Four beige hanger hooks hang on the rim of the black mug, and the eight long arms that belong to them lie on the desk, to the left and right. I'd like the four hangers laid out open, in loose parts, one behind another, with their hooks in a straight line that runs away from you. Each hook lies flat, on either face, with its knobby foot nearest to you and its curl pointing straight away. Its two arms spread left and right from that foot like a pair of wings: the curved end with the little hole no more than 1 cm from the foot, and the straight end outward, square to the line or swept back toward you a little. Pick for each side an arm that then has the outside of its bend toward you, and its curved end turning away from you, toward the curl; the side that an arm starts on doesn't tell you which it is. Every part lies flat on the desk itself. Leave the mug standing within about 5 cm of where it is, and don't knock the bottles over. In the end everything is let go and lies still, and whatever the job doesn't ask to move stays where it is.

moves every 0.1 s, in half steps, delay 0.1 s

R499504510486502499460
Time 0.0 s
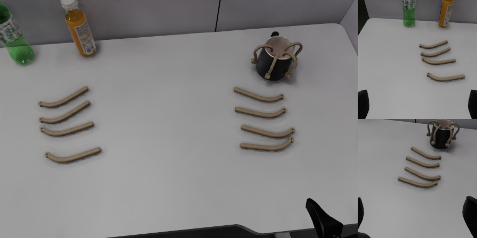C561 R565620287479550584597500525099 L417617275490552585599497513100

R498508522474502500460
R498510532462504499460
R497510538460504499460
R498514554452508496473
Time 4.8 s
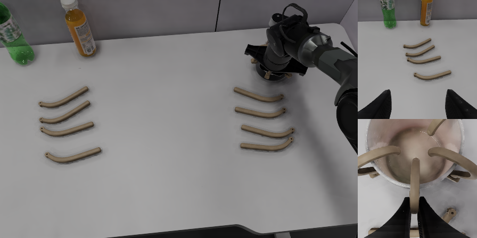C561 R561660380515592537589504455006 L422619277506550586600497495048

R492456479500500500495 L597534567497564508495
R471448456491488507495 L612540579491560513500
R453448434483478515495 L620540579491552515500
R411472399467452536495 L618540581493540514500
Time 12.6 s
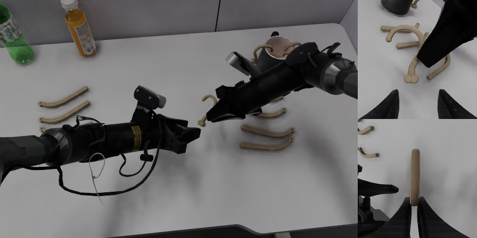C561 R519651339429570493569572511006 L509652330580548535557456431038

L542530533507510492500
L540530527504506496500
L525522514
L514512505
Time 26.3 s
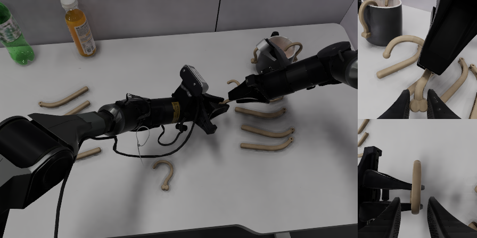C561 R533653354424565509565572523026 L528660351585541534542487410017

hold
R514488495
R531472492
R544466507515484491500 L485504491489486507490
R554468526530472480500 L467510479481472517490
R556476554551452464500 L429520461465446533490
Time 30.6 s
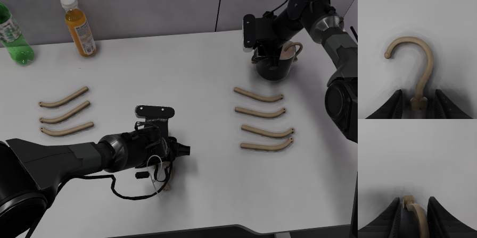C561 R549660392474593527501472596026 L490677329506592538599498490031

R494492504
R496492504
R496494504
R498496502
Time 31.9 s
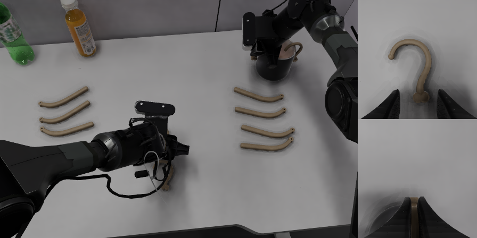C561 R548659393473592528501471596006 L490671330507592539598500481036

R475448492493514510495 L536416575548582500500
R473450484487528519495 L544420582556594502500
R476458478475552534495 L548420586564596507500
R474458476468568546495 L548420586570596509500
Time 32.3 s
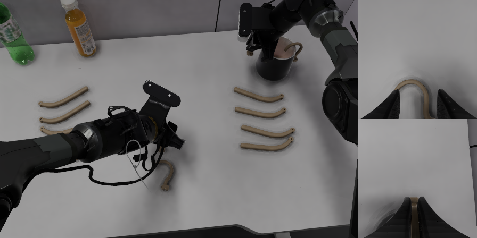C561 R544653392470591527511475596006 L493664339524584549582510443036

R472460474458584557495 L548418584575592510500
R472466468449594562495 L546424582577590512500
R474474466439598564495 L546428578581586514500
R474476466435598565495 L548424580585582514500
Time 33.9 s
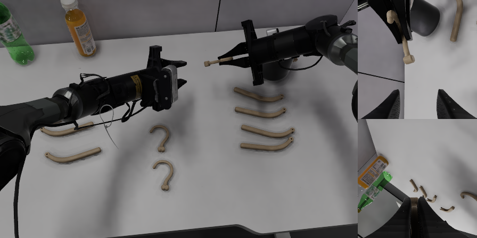C561 R528649375419556517522556420006 L503648366571541557499581442036

R478500476396564550495 L504484502
R478500474396560548495 L502490500
R480500476406552543495 L500494500
R480498478415544538495 L500494500
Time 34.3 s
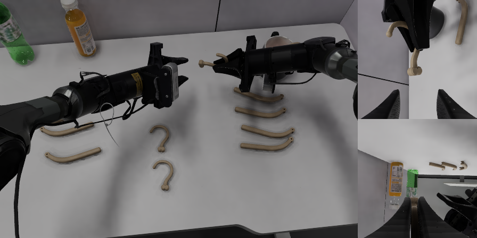C561 R524650369412543520476496403006 L504646367572539557500583444036

R479498480427538535495 L500496500
R481498483431534531495
R489496487456522521495
R495494492475510512495
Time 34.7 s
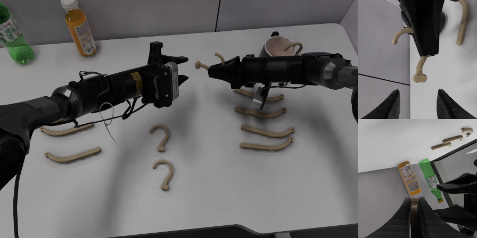C561 R520651366410537524460455420006 L504645367572539557500583444036

R498492494492504505495
R498492494
R498492494
R498494494
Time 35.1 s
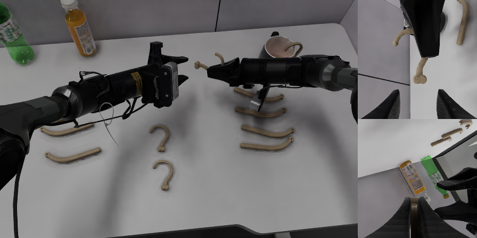C561 R520651366410536525459450424006 L504645367572539557500583444036

R498496494
R498496496
R498496496
hold
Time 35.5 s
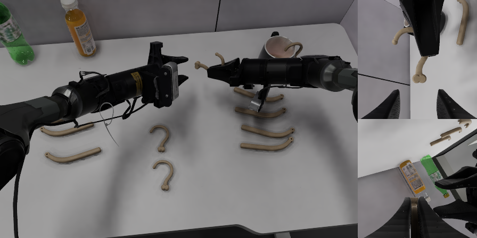C561 R520650365410536525459449425006 L504645367572539557500583444036

hold
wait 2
L521506512496500500500
L545514521494502502500
L552524526492500501500
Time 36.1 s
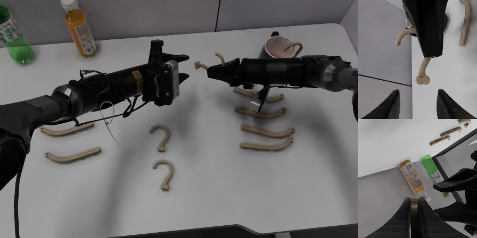C561 R520650365410536525459448425006 L505644367572538558500583445036

L551540522490500503500
L529538514492498503500
L514530507492498503500
L502524502494496504500
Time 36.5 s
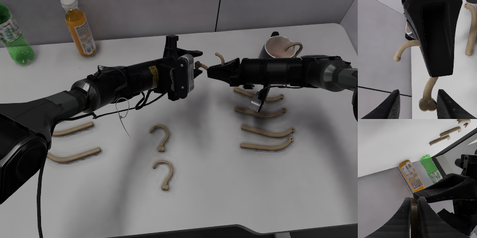C561 R520650365410535525459448425006 L513646372574538556500582443036

L502520500496496504500
L500520500496498504500
L502520500
L502516500
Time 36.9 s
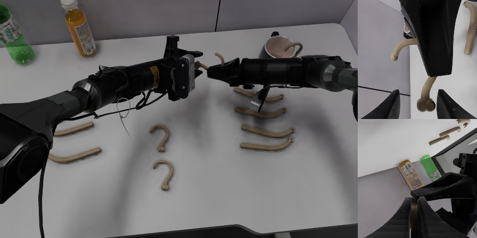C561 R519650365410535525459448425006 L513646372573539556499582443036

L500512500
L500504498
hold
hold
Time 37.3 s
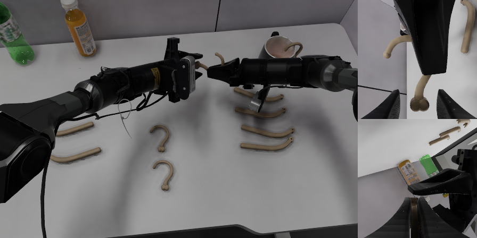C561 R519650365410535525459448425006 L513648372572541556499581442036

hold
L500500500500500500463
L500500500500500500463
L500500500500500500477
L500500500500500500483
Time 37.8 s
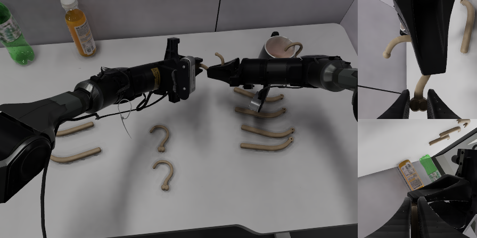C561 R519650365410535525459448425006 L513648372572541556499581441017

L500500500500500500483
L500500500500500500483
R500500500500500500521
R500500500500500500521
R500500500500500500515
hold
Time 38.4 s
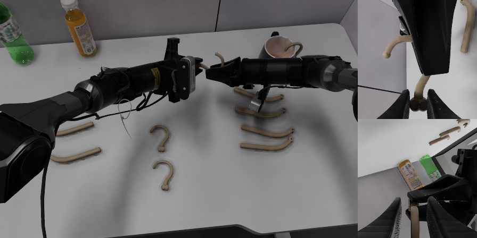C561 R519650365410535525459448425025 L513648372572541556499581441017

hold
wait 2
R523492494
R545482485500498498500
R582482498518484475500 L492508493486486497490
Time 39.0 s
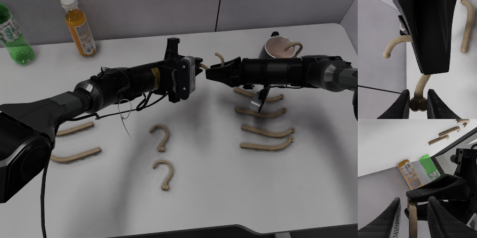C561 R520649364410535525460448425026 L513648372572541556499581441017

R615488517534470450500 L487514489472474494490
R633496540550456420500 L468528478449448488490
R640500555558450400500 L452532470435426483490
R642504561553450386500 L438538465423408478490
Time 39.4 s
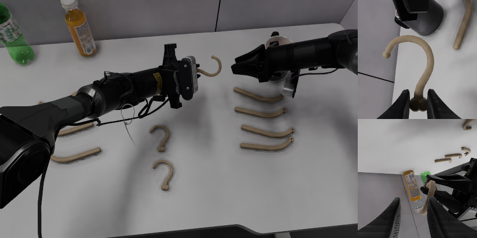C561 R538646368418554519464476410026 L510652369564549559512570430017

R644510565547454377500 L433542461420398476490
R645516567538458372500 L429548457418392472490
R647518569532462370500 L427550454420388472490
R641520569521468377500 L431550457428394473490
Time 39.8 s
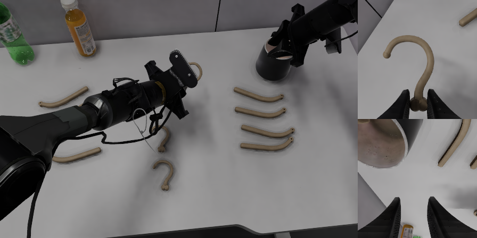C561 R561644379462590522490520403026 L501659363535571562560533427017

R635520566517474385500 L439544459436400475490
R604530554508484416500 L454538468448418478490
R577538544502490442500 L464540471455434483490
R544528531502496470500 L470548476463444487490
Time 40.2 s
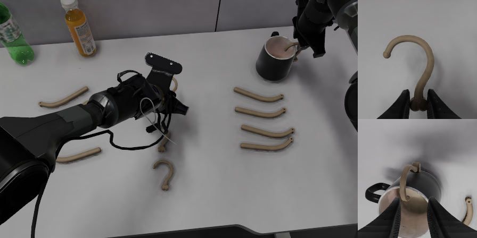C561 R579646388512596526518524405026 L492665356515586548593505463017

R525514520501498484500 L469552480467448489490
R513504513503500492500 L477558488477464492490
R507498513504500494500 L484560495486478495490
R507500511504498494500 L490540499494492498490
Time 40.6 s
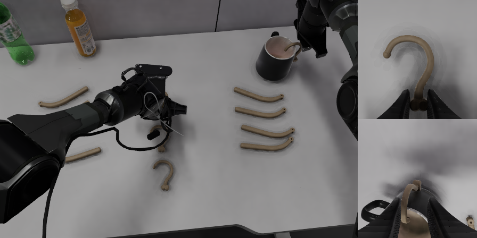C561 R582649390519595526521522405026 L489674352509593536599496487017

R507502511 L496520504
R505502508 L496508506
R503502508 L496506504
R502502506 L496506504
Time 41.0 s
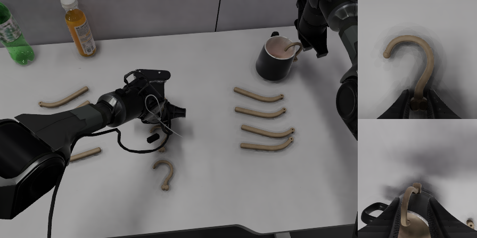C561 R583649390520594527522522405026 L489677352508593535599496489017

R500500504 L496506504
L496506502
L496506500
hold
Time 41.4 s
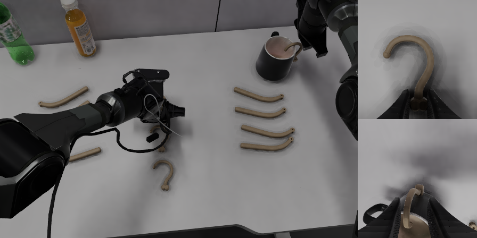C561 R583649391521594528522523405026 L488677353509593536599495490017

hold
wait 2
R498516506498498500500 L500500500500500500516
R495534514498496500500 L502500500500500500516
R497544518 L500500500500500500513
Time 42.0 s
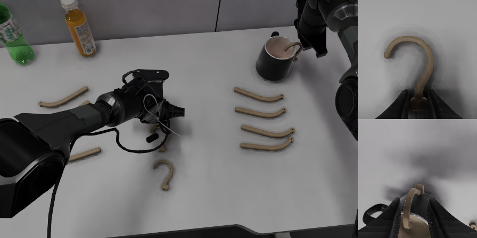C561 R583650391521594527522523405026 L488677353509593535599495490025

R500548520500494500500
R503540518
R507532519
R507520513
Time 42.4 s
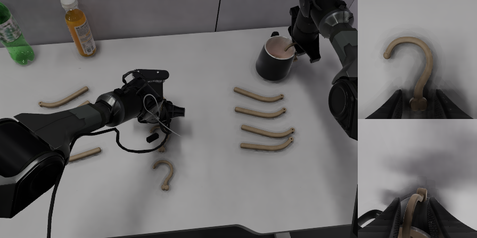C561 R582658394520594527524522406026 L488677353509593536599494490031

R506512506
R504508502
R502506500
R502504500
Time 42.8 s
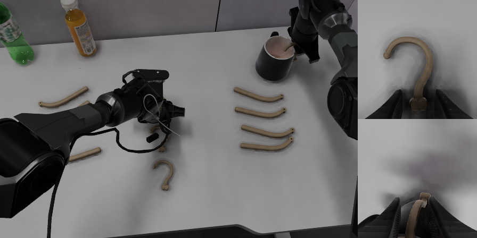C561 R583659395520594528524523406026 L488677353509593536599494490031

R504504500
R502504500
hold
hold
hold
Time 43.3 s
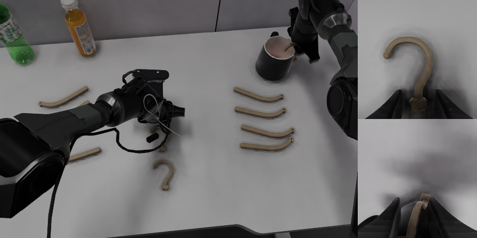C561 R583659395520594528525523406026 L488677353509593536599494490031

hold
R500502498500500502475 L502482500500500500506
R500500498500500502475 L504464500500500500506
R498500498500500500488 L510440505506510500500
R498502498500500500495 L517414513514518499500
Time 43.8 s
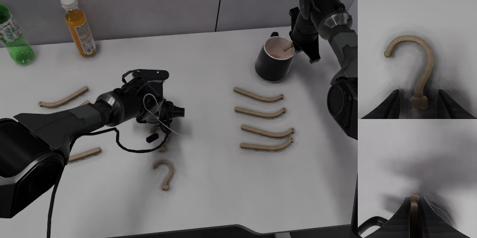C561 R583659395520594528525523406006 L488677352508593535599495489036

R508478499500500500495 L538408529532538496500
R520452502502500500495 L553412538544554497500
R528416502508500501495 L571426545558572498500
R534386503512500499495 L579434548568582503500
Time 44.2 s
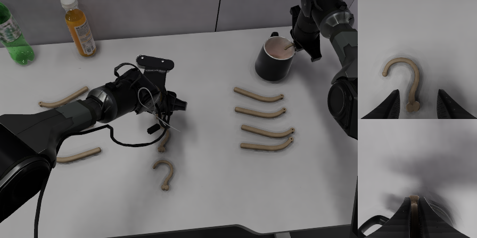C561 R584657396519594528526523406006 L492666356516588545595498470037

R516386499517502507495 L585438548574586504500
R494394496519504515495 L587436549576586502500
R451430480513518545495 L587438549580584500500
R416464468505528571495 L583446548580580500500
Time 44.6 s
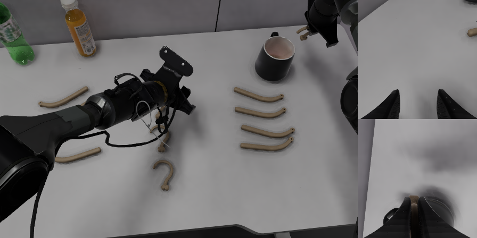C561 R587643395517593534524529408006 L502660363537571560575515436037

R383496453491546596495 L577452546584574500500
R365508450482556611495 L577446544586572498500
R359512449469564614495 L571442539583562494500
R361508453461568613495 L564442533577554492500
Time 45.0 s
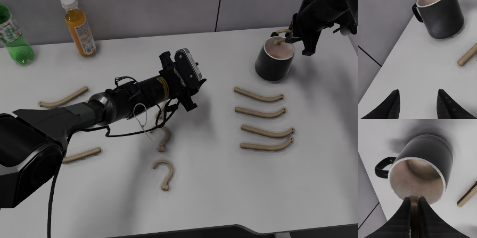C561 R570643387481594529491528404006 L513656371563545563544546423037

R371504458454566603495 L551450522561540491500
R381502461449564594495 L541456513551532490500
R408496471454554573495 L526466504531520492500
R429492481464542555495 L516472499518512495500
